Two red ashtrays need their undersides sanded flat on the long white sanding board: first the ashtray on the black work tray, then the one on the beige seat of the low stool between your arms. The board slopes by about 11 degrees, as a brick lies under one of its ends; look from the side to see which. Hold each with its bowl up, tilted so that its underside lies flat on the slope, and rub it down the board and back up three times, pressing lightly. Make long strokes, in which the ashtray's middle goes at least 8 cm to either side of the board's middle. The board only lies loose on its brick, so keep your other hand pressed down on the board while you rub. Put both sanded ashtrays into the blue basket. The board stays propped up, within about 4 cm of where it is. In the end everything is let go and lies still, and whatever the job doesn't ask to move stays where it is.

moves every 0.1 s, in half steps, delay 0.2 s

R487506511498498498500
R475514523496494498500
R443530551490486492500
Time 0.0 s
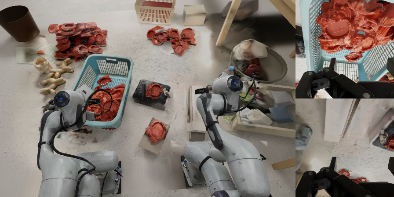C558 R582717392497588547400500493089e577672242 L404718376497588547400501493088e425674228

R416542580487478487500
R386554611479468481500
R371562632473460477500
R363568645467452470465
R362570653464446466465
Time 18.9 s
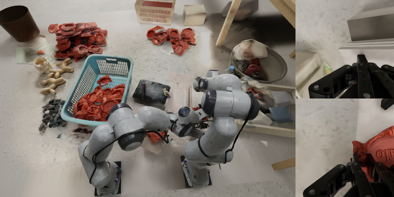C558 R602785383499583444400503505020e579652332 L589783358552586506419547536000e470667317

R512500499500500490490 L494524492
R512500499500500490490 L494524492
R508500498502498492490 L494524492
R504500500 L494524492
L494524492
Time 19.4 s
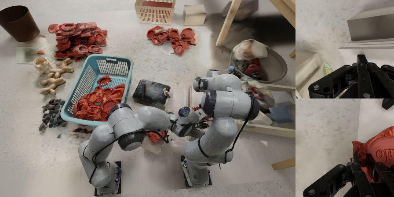C558 R604785383502583444400505505020e579651332 L589783358552586506419547536000e470667317

L494524492
R500504498 L494524492
R500504498 L494524492
L494524492
L494524492
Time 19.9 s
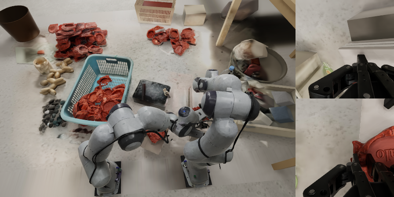C558 R604785383504584445400507505019e579651331 L589783358552586506419547536000e470667317

L494524492
L494524492
R500504494 L494524492
R498510490 L494524492
R498514490 L494524492
R498516490 L494524492
R500516496 L494524492
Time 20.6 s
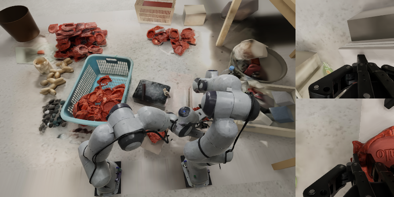C558 R604785383503584445400507504019e579651331 L589783358552586506419547536000e470667317

R502516502 L494524492
R505516514 L494524492
R507520524 L494524492
R510524539 L494524492
R514526551 L494524492
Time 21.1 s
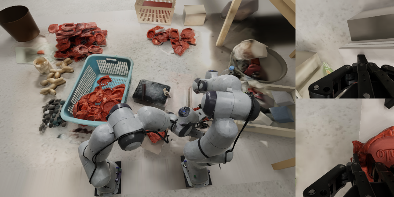C558 R604786383504584446400507504019e579651331 L589783358552586506419547536000e470667317

R515528561 L494524492
R513530567 L494524492
R511530569494502504490 L494524492
R507530566494502504490 L494524492
R503530564494502506490 L494524492
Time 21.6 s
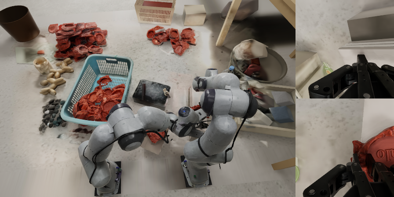C558 R606787389505585447400509504019e579653335 L589783358552586506419547536000e470667317

R501530562492502508490 L494524492
R497528560492502508490 L494524492
R497528560492502508490 L494524492
R497528560492502510490 L494524492
R497528560492504510490 L494524492
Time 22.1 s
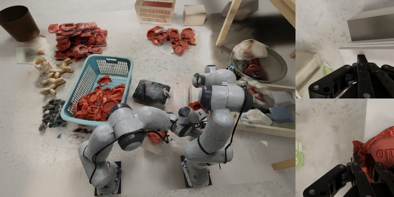C558 R608789400507585448401511504019e579657344 L589783358552586506419547536000e470667317

R497530560492504510490 L494524492
R497530560492502510490 L494524492
R497530560491502512490 L494524492
R497530560491502512490 L494524492
R497530560491502512490 L494524492
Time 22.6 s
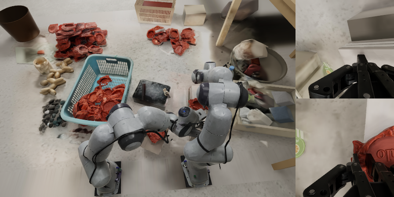C558 R610791409508585448401512504019e580662351 L589783358552586506419547536000e470667317

R497530560493502512490 L494524492
R495530558493502512490 L494524492
R495530558493502512490 L494524492
R495530558491500512490 L494524492
R493530558491500512490 L494524492
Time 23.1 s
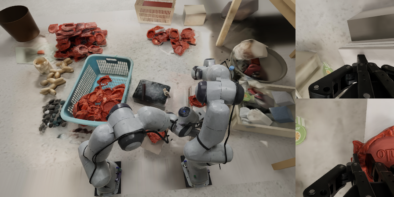C558 R612793419507585448401512505019e580668358 L589783358552586506419547536000e470667317

R493530560493500512490 L494524492
R491530560493502514490 L494524492
R491530558493502514490 L494524492
R491530558493502514490 L494524492
R491530552493500512490 L494524492
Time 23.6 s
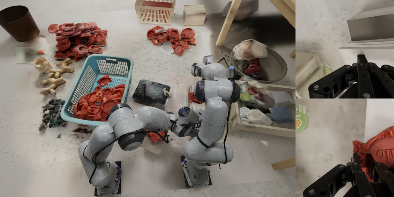C558 R613795429508585448401512505019e581675365 L589783358552586506419547536000e470667317

R490530544493500512490 L494524492
R487526523493500514490 L494524492
R484522507493500514490 L494524492
R481516487493502514490 L494524492
R479512475493502514490 L494524492
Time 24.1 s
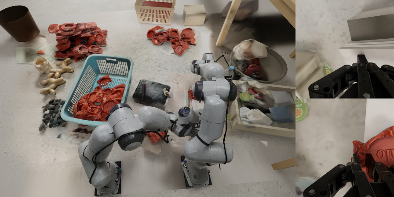C558 R614797436508585447401512505019e582682369 L589783358552586506419547536000e470667317

R476510459493502514490 L494524492
R473506445493502514490 L494524492
R471504433493500514490 L494524492
R469504428495500512490 L494524492
R471504431497500512490 L494524492
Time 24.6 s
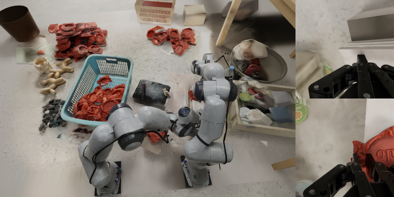C558 R613796433507584446401512505019e582680368 L589783358552586506419547536000e470667317

R471504431498500510490 L494524492
R473504431498498510490 L494524492
R473504433498498508490 L494524492
R475504433498498508490 L494524492
R477504433498498506490 L494524492
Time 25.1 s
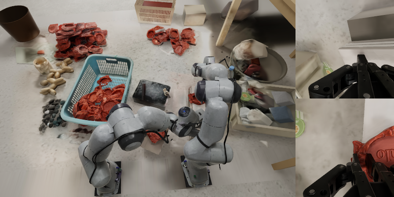C558 R611794423505584445401510506019e582673363 L589783358552585506419547536000e470667317

R479504433498498506490 L494524492
R481504433 L494524492
R481504433 L494524492
R483504431 L494524492
R485502431 L494524492
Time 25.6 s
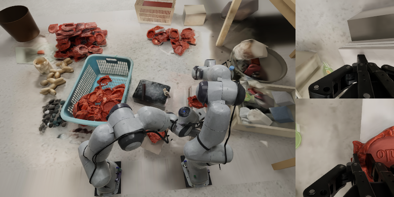C558 R609792414503584445400508506019e581666356 L589783359552585506419547536000e470667317

R485502431 L494524492
R485502433 L492524492
R485502433 L492524492
R485502433 L492524492
R485502433 L492524492
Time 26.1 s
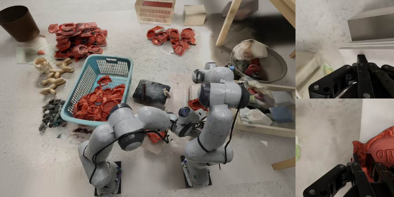C558 R607790403503584445400507505019e580660348 L589783359552585506419547536000e470668317

R483502433 L492524492
R483502433 L492524492
R485502435 L492524492
R485502435 L492524492
R487502435 L492524492
